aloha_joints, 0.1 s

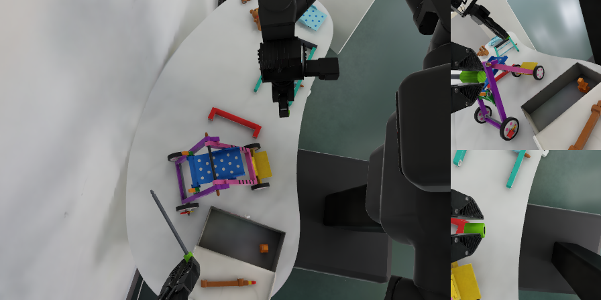R joints -72 -67 88 -123 12 -44 79, 229 -180 158, -22 8 -97, -17 98 12, 20. L joints 42 120 33 -95 -93 -44 67, 383 260 303, -19 -73 -66, 67 39 -63, 18. Camera 329 160 963, 5 -23 -97, -98 -21 0
[0.731, 2.095, 0.578, -1.654, -1.617, -0.763, 1.170, 0.16, -1.255, -1.176, 1.532, -2.153, 0.201, -0.763, 1.383, 0.18]

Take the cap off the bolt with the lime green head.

[0.742, 2.130, 0.582, -1.629, -1.661, -0.732, 1.161, 0.00, -1.183, -1.159, 1.534, -2.139, 0.276, -0.746, 1.378, 0.00]
